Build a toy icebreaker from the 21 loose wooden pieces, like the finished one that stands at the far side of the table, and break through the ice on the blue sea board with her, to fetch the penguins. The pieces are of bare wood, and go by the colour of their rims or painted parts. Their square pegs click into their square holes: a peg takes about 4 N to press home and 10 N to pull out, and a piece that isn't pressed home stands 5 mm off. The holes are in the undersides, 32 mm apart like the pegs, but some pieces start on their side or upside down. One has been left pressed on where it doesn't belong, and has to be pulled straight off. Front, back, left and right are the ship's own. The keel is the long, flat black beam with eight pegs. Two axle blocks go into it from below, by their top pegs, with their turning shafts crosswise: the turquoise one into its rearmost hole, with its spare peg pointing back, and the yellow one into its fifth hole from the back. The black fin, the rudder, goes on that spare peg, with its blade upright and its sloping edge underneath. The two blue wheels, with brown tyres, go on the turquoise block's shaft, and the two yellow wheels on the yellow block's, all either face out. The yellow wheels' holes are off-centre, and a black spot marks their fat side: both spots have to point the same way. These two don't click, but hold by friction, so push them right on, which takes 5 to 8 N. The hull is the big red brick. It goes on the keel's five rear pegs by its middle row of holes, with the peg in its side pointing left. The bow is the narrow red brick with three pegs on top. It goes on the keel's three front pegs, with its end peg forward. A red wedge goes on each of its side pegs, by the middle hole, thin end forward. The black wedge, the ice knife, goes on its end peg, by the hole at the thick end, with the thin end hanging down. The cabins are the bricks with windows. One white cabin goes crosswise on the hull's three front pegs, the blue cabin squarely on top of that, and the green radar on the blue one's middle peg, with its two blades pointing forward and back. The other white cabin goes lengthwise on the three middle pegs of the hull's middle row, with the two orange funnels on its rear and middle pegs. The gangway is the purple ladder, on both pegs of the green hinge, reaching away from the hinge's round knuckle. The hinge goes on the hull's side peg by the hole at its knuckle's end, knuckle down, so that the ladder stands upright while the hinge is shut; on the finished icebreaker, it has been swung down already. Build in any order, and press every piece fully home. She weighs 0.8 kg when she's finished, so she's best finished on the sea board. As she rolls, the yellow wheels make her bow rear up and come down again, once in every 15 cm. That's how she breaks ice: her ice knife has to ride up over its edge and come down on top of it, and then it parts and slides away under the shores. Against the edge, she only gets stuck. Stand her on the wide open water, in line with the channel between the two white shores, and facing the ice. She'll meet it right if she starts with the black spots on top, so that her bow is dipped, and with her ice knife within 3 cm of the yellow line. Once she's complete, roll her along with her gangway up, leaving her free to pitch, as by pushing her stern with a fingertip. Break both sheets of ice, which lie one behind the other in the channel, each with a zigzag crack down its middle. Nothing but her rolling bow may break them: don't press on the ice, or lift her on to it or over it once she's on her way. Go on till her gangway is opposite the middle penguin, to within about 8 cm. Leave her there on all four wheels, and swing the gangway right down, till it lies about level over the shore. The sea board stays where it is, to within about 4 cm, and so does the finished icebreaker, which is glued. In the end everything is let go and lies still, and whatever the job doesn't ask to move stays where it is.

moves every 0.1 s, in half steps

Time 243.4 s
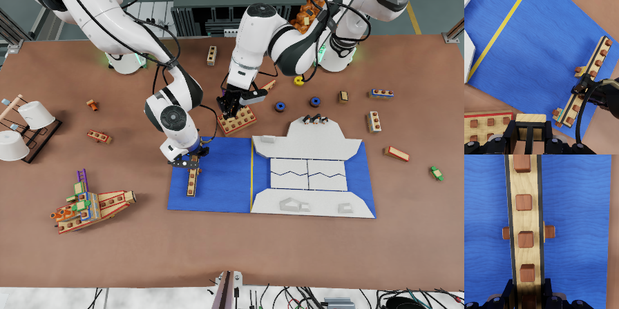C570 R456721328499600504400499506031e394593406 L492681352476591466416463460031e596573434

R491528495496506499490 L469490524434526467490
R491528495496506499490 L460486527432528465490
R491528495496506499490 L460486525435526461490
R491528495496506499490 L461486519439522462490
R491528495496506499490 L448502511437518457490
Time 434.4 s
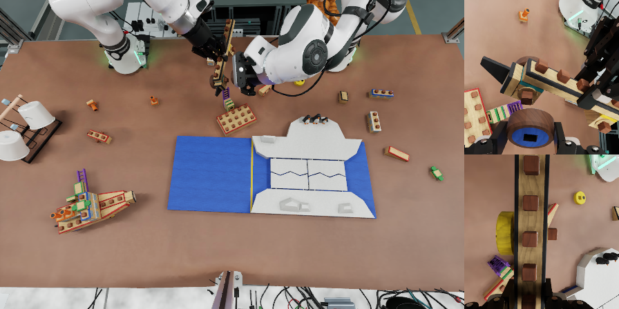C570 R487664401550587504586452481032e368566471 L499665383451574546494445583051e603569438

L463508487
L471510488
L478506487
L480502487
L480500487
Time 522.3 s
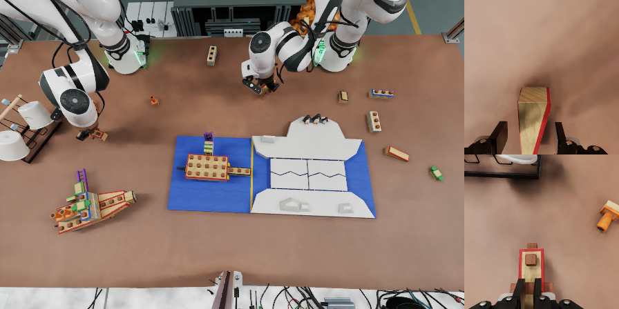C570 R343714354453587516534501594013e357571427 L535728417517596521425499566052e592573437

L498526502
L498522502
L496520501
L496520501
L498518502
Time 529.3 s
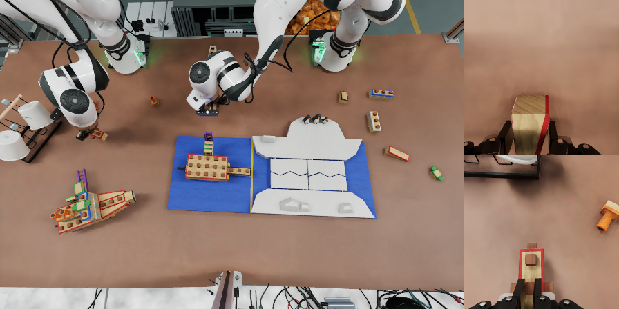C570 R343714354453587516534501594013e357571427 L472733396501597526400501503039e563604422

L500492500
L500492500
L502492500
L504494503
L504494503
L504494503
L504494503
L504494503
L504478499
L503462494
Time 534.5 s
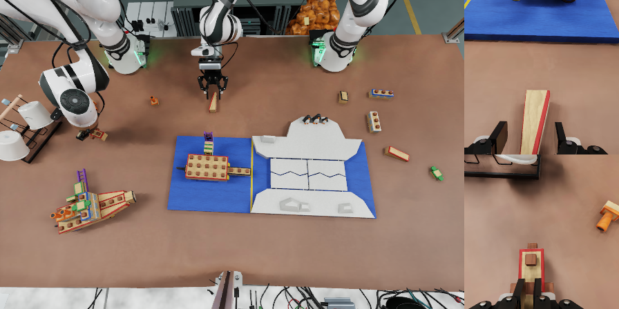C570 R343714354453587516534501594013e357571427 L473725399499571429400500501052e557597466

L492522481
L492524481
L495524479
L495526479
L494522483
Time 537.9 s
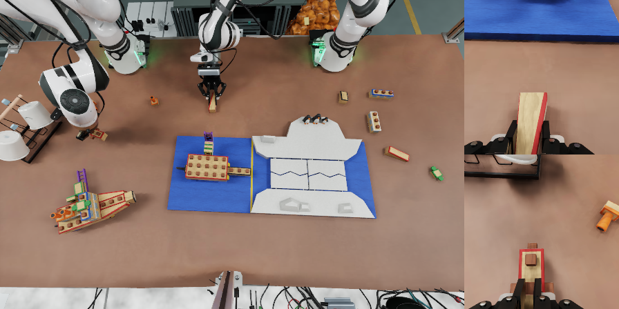C570 R343714354453587516534501594012e357571427 L471729395499571429400500501026e555600463

L504502503
L504502503
L504486501
L506470501
L521452507513502496490
L538440515521502491490
L573448526543506479490
L600460534560508474490
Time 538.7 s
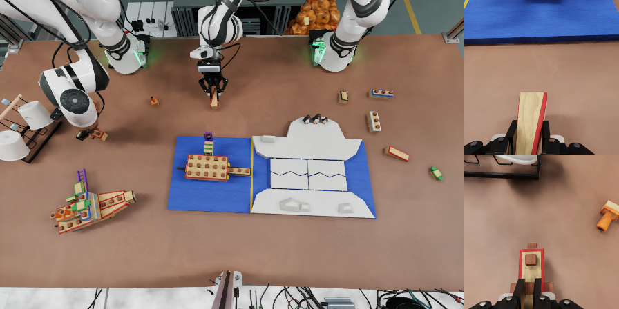C570 R343714354453587516534501594012e357571427 L476722397503578438400507504026e561593459

L624472541575512470490
L635478544581516468490
L641482547583518471490
L639484551584518473490
L634488554584518477490
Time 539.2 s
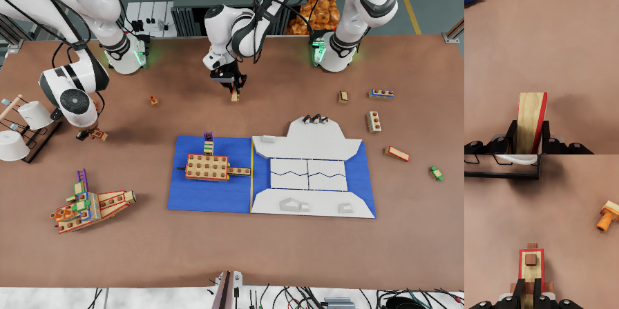C570 R343714354453587516534501594012e357571427 L501718404519597485405522523026e576580445

L630490554584518479490
L624490551585518483490
L622490551585518485490
L613492547582514489490
L603492544578512490490
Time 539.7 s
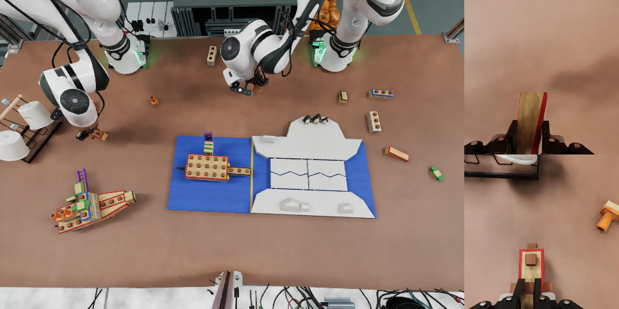C570 R343714354453587516534501594012e357571427 L527714414533588534413515547026e584577436

L584502535568508493490
L566514531559506494490
L538540519543502496490
L515558512529500496490
L494568503517498496490
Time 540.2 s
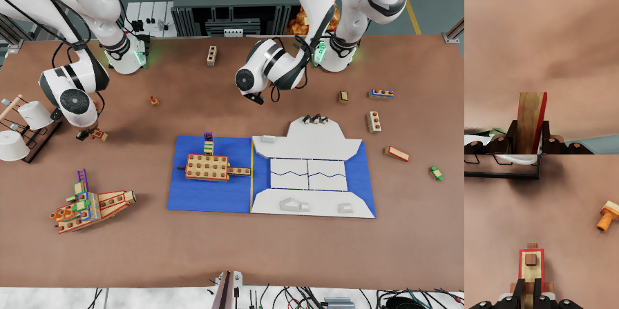C570 R343714354453587516534501594012e357571427 L541715419538573557416501555026e584580429

L482568500508496497490
L476560495504494499490
L475554491502494500490
L475544489500494500490
L478536487500494502490
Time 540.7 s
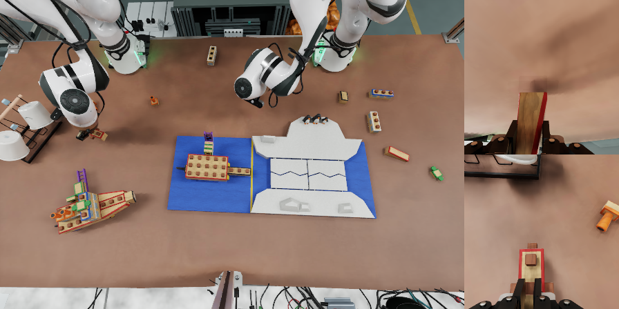C570 R343714354453587516534501594012e357571427 L542721420540570559417501555026e580584426

L478532487498494502490
L478528487498494502490
L478528487498492502490
L480528487498492502490
L483526490500494500490
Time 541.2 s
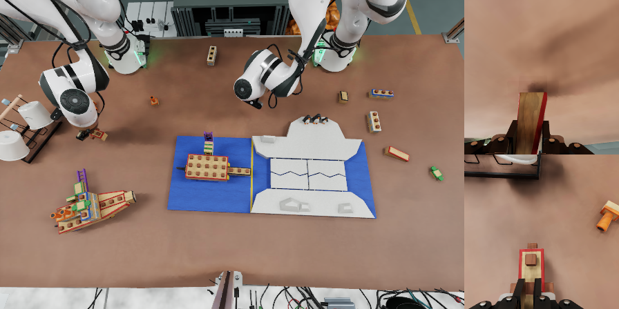C570 R343714354453587516534501594012e357571427 L540723420538571559416500554026e579585425

L489520492
L493512495
L496504497
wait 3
R514496500503498496490 L500500500
R530492500505498493490 L500498500
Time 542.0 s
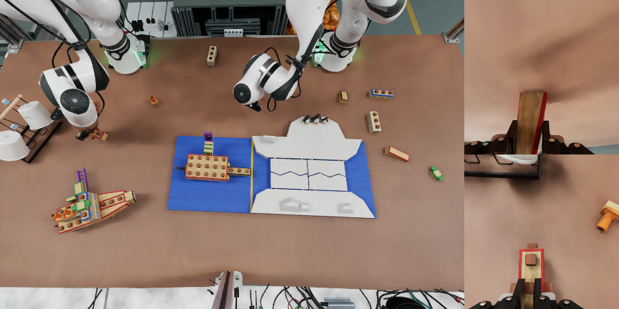C570 R343714354453587516533500594012e357571427 L539725419538570561415500553026e577587424

R569480499510496485490 L500498500500500500514
R607468498515496478490 L502498500500500500512
R646452497520496470490 L502498500500500500513
R669440502525494467490 L502496500500500498505
R682436512527494465490 L499484492
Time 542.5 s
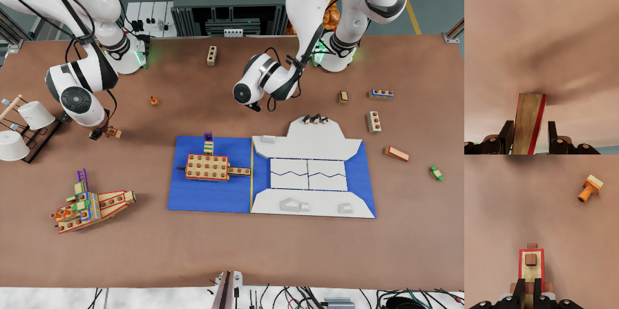C570 R361710354464591520529490595012e360570429 L539725419537570560415500553039e577587424

R687436523527492461490 L494474483
R683440536527492461490 L486456470
R678440546528492459490 L483442459
R657444549527494463490 L485444464500512502519
R641446549525494465490 L492454471495522507519
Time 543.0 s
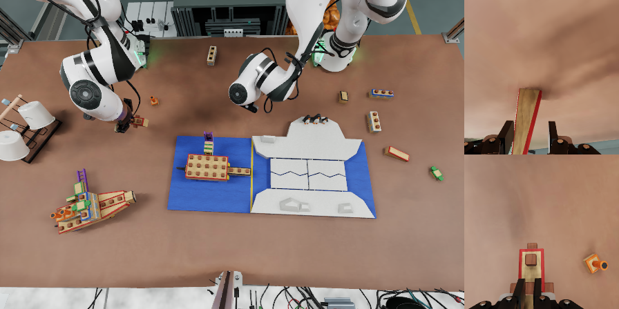C570 R395699360485594532518471594012e365569431 L533719413536572560415498553046e578587424

R628450541522494469490 L499470490490544513518
R623452532520496468490 L507476509485562518500
R643446531521494464490 L505480523483580522500
R665438530524494459490 L504482529481588524500
R686432531526492455490 L512482532481594520500
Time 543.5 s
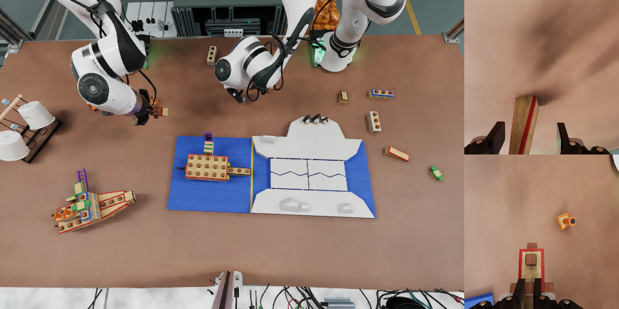C570 R414692366498593538509463592012e367569432 L529718414544579542436495577057e577585429

R698430530529492451490 L516484530482598516500
R704432531529492449490e501528430 L519484527485600508500
R704432529531492448490e503534420 L517484522486600502500
R704430529531490448490 L515484520489598492500
R700430527529490447490 L514484518490598487500
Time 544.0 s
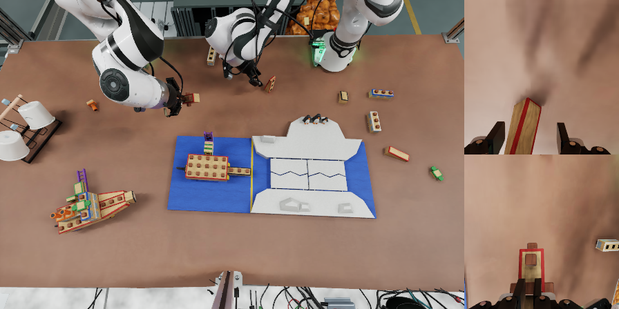C570 R451681372520586547491454588012e369572425 L527718421555584501495502600057e577581440

R695430524529492447490 L512484516493594479500
R689430523529492447490 L512484514494590473500
R669436516526494453490 L513484508496576469500
R652444512524496457490 L512488504496566469500
R620454506521498464490 L511492495495550473500
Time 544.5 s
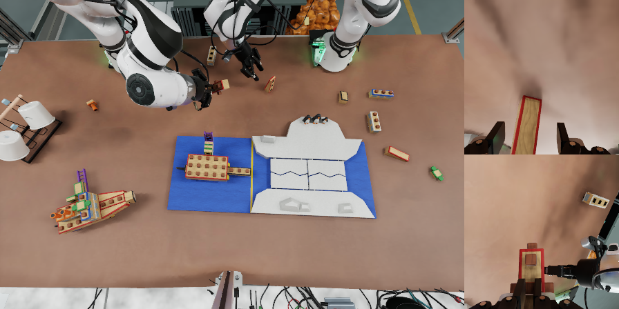C570 R478672377535576556475450583012e372577415 L527717426558576471541503591057e573581447

R594460502520500470490 L507492491497538477500
R565468497517502478490 L504490484498524484500
R547472494515502482490 L500486482497516490500
R537474495512502485490 L501486480497512492500
R533474496512502485490 L501484480497512494500
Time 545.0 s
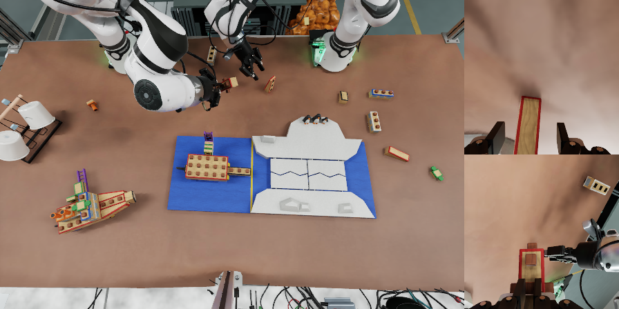C570 R485671378538572558471450582012e372580411 L528718427559573466549501587057e571583448

R531476498512502487490 L502484482497510492500
R531476498512502487490 L502486482497510494500
R525480497511502489490 L502488488497508494500
R516488498509502493490 L501492494499506496500
R506494499506500497490 L500496498
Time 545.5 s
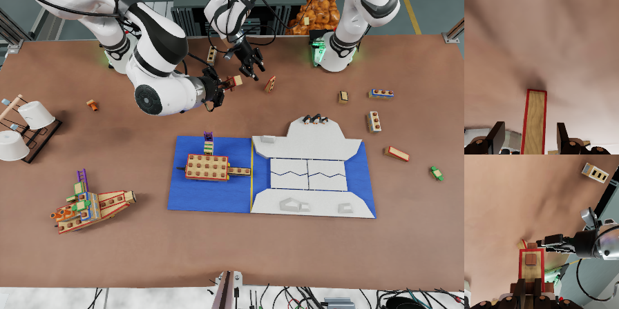C570 R489668377543567560470448580012e372582409 L528716425560571462553500585057e571583448

R500496502
R495496505
R493496505
R493496505
R494498503
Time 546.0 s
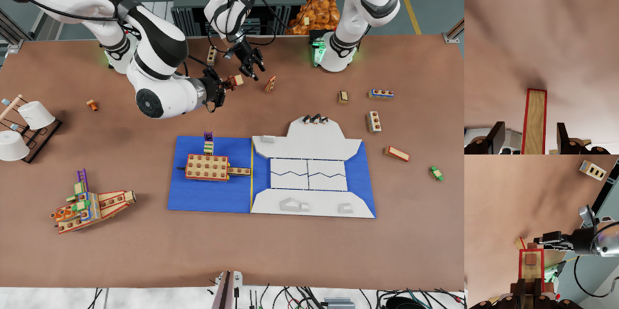C570 R489668377543566562469447579012e372583407 L528716425560570462554500584057e571583448

R492500501
R492500501
R492502499
R494502501
R496502501
R496502501
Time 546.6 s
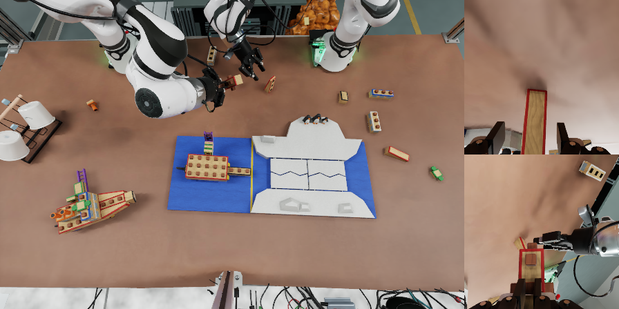C570 R489667377543566562469447579012e372583408 L528716425560570462554500584057e571583448

R496504501
R496506503
R496506501
R498506500
hold
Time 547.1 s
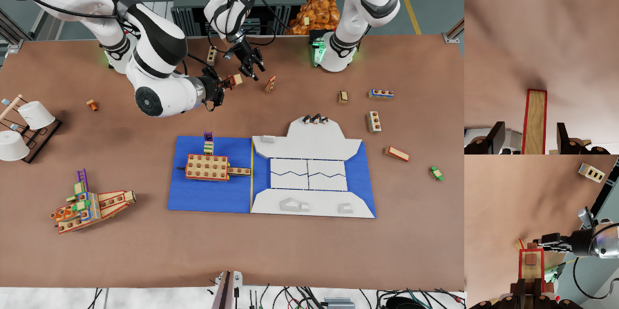C570 R488668378543566562469447579012e372583408 L528716425560570462554500584057e571583448

hold
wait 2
L513512496500508502500
L521524491500516502500
L536540487500524502500
L546552488502526502500
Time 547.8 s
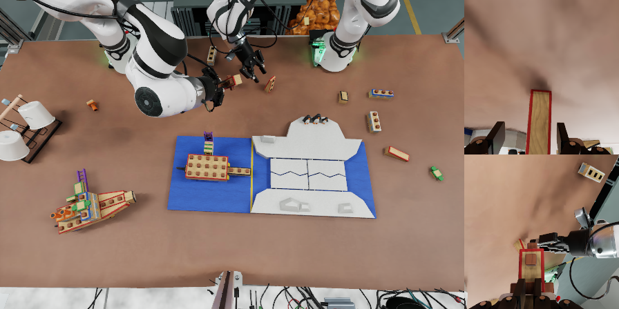C570 R488668378543566561469447579012e372583408 L530719423558569457559501581057e571583448

L546550490504524503500
L542544489504518503500
L534534488503512504500
L528528486503506504500
L524526487503504504500
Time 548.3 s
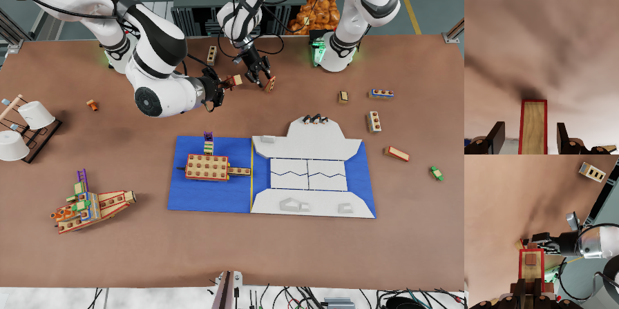C570 R488668377543566561470447579012e372583408 L535725420554569452566499575057e571583447

L519520490501502506500
L517520492
L517522492
L519524492
L519524492
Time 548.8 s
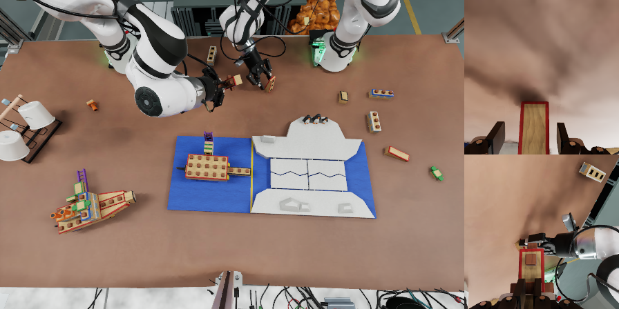C570 R488668377543567561469447579012e372583408 L537727418554569452567499574057e571583447

L517522494
L514516498
L512514502
L510512501
L510510501
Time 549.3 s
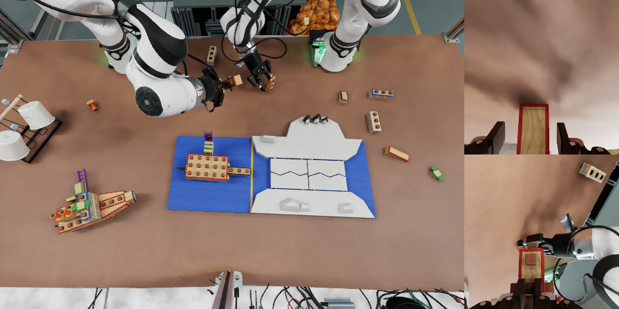C570 R488668377543567561470447579012e372583408 L538728418554569452567499574057e571583446

L510510501
L510508501
L508502501
L504496501
L500492500
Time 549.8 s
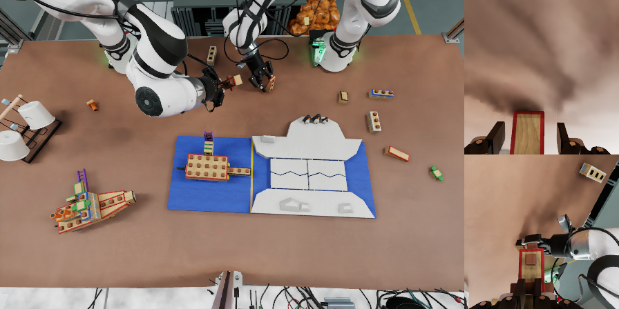C570 R488668377543567561470447579012e372583408 L539731418553571453567500574057e571583446

L498490500
L498490500
L498492500
L500494500
L502496500
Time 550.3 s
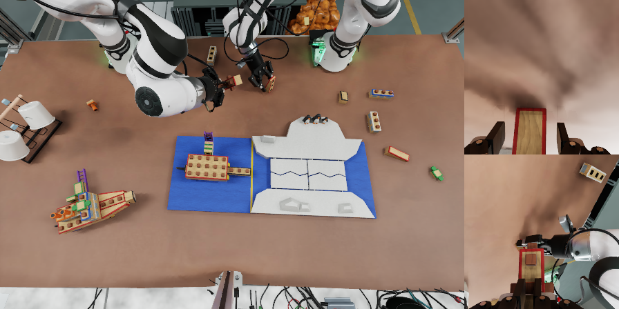C570 R488668377543567561470447579012e372583408 L539730418552571452567501574057e572583446

hold
hold
hold
hold
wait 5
L498500500500500498460
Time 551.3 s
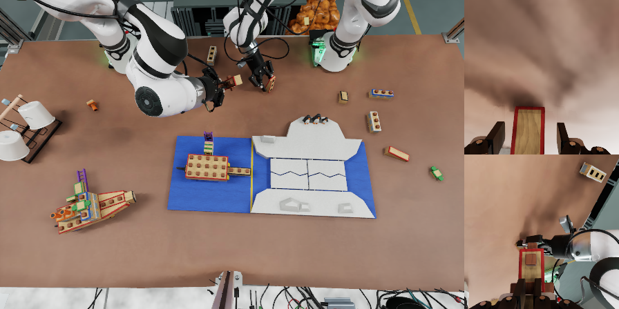C570 R488668377543567561470447579013e372583408 L539729418552571452567501574056e572583446

L498500500500500498460
L498500500500500498460
L498500500500500498462
L498500500500500498468
L498500500502500498468
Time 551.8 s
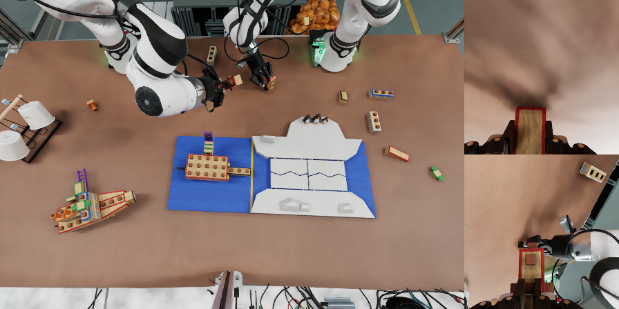C570 R488668377543567561470447579013e372583408 L539729418552571452567501574032e572583446

L498500500502500498468
hold
hold
hold
hold
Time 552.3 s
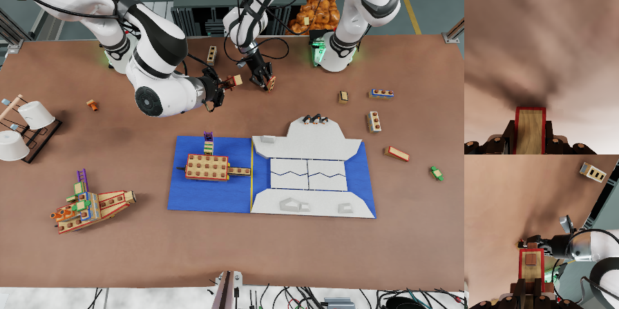C570 R488668377543567561470447579013e372583408 L539729418552571452568500574032e572583446

hold
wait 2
L504502503
L504488501
L502472500
L493438495501502504490
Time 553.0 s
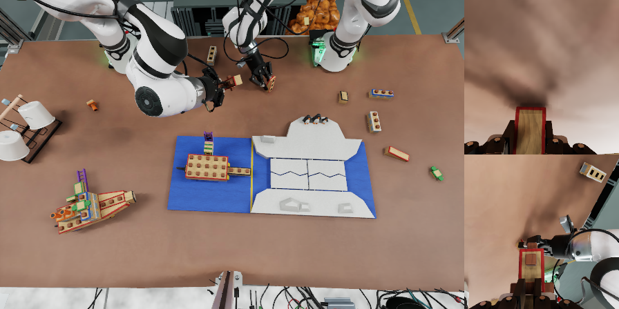C570 R488668377543567561470447579013e372583408 L539728418553571453567500574032e573582447

L481406487505504511490
L461370475509510521490
L447346461514514532490
L444338454515518538490
L446344454517520543490
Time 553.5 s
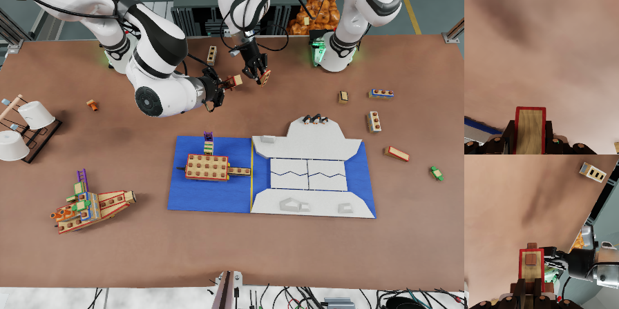C570 R488668377543567561470447579013e372583408 L527707411540580455571503570032e588573450

L447350457516520545490
L443354458514522544490
L439356456514524546490
L436356453514524546490
L438364453512522544490
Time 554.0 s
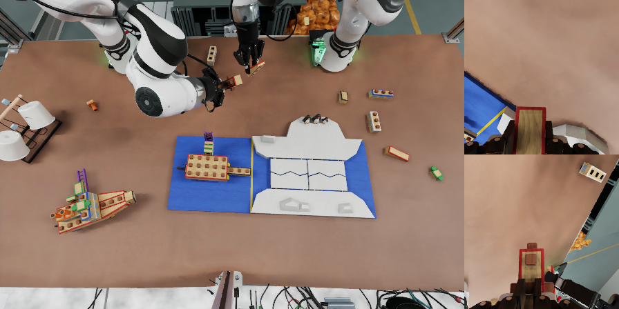C570 R488668377543567561470447579013e372583408 L513679402511592461578516561032e610565455

L438368453510522544490
L442386462507518537490
L446400467504516533490
L459428476503512525490
L468448486502508518490
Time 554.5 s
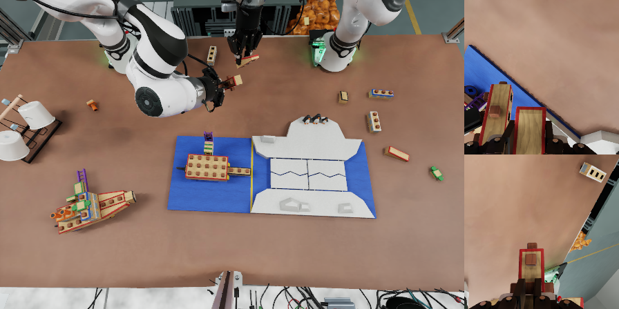C570 R489668377543567561470447579013e372583408 L504660395489593466579529554032e619564458

L481472493500504512490
L488484498499502508490
L492490501
L494492501
L494492501
L494492501
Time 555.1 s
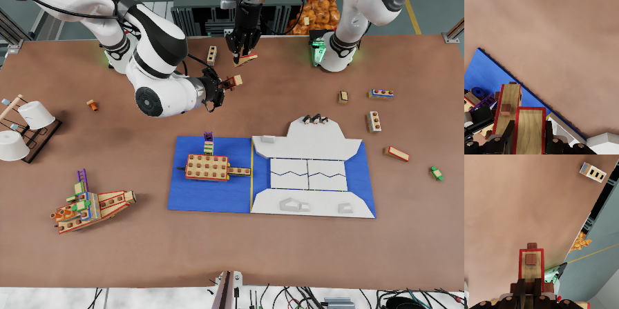C570 R489668377543567561470447579013e372583408 L502658394486593466579531553032e620564458

L496494501
L500494500
L502496500
L504498501
L504500501
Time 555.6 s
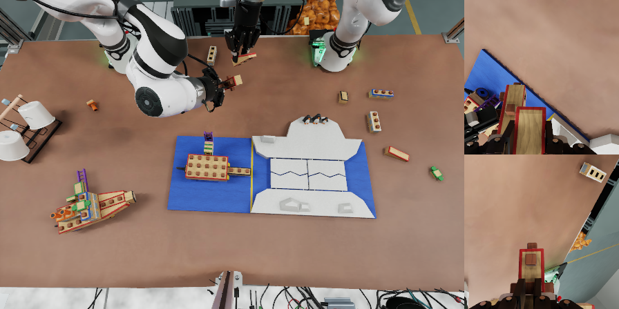C570 R489668377543567561470447579013e372583408 L501656394484593466579533552032e620564458

L504504501
L506504501
L504504501
L504504501
hold
hold
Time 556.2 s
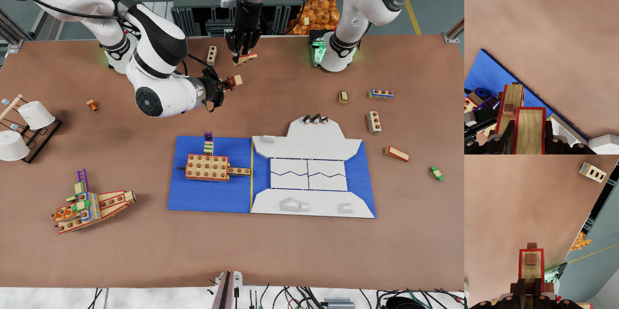C570 R489668377543567561470447579013e372583408 L502657394485593466579532553032e620564458

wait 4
L488508500
L478516499
L460530497502500500490
L442542496504498501490
L426556494
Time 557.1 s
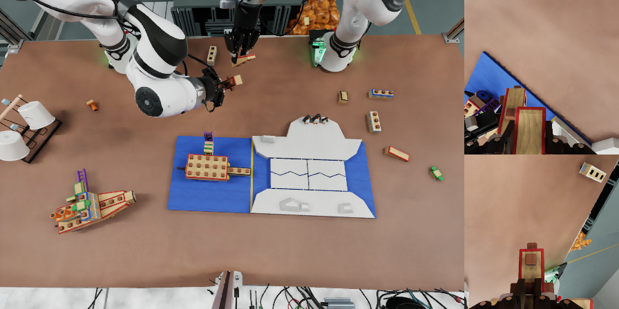C570 R488668377543567561469447579013e372583408 L500659394483593466579533552032e619564457

L416562493504496499490
L411560488504494499490
L411558484504494499490
L430548477
L449540471
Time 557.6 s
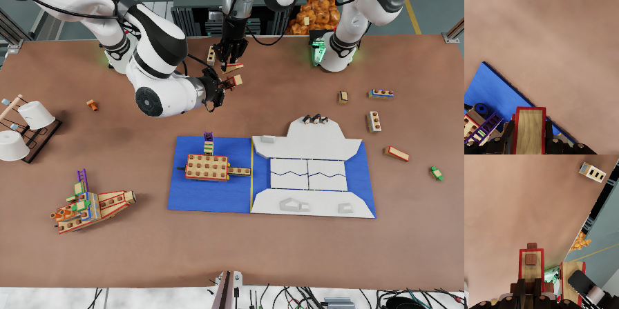C570 R488668377543567561469447579013e372583408 L490668393483594469578532554032e608566452

L465528475
L474516480
L478510487
L477508489
L477508491
L477508491
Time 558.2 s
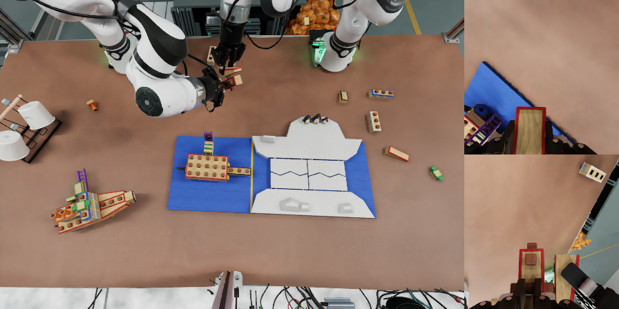C570 R488668377543567561469447579013e372583408 L489669392483594470578532554032e605566451

L479508491
L485510494
L490508497
L498504500
R502496502
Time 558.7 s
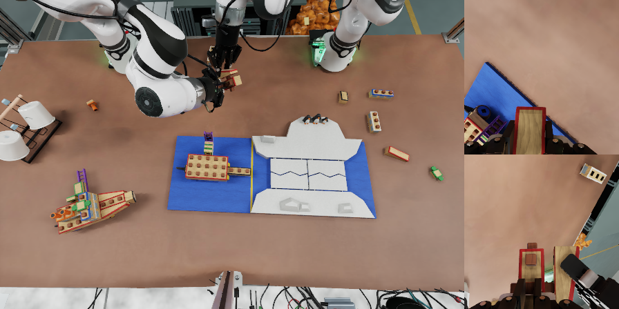C570 R488668377542567561470447579013e372583408 L486671391483594469577532555032e602567449

R502496502 L508498501
R502496502 L508496499
R501496504 L508496499
R501498504 L508496501
R501498504 L508496501
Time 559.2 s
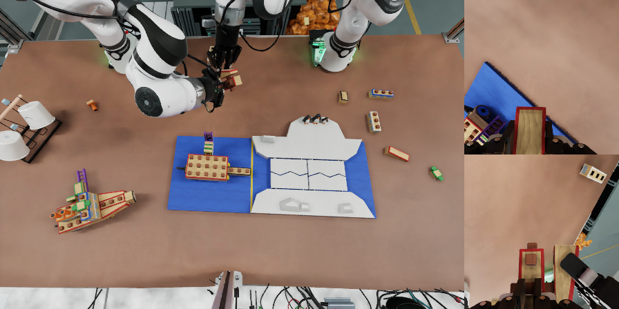C570 R488668377542567561470447579013e372583408 L486671391484594469577532555032e602567449

R501498504 L506496501
R501498504 L506496501
R501498504 L506496501
R501498504 L503492504498498498490
R501498504 L499486510498494498490
L496482512498492498490
L490482513500492498490
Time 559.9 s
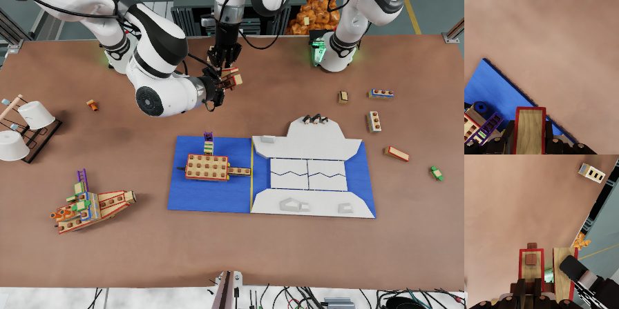C570 R489668378542567561469447579013e372583408 L487670391487594468576530557032e602567450

L493490505
R499502496 L497500496
R499502496 L497506496
R499502496 L497506496
R499502496 L495506495
R499502496 L494506497
R499502496 L494506497
R499502496 L494506497
R498502498 L494506497
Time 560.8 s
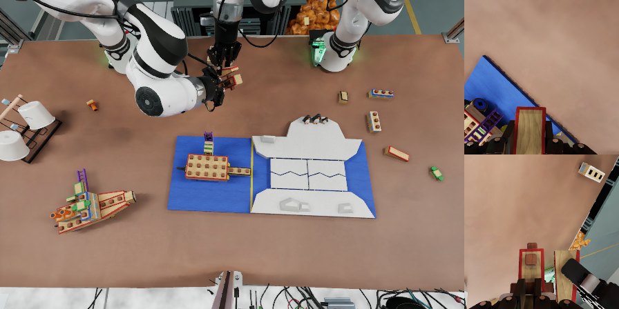C570 R488667378543566561469447579013e372583408 L487669391488594467576530558032e602567450

L494506499
L494506499
L494506501
L492504501
L494504501
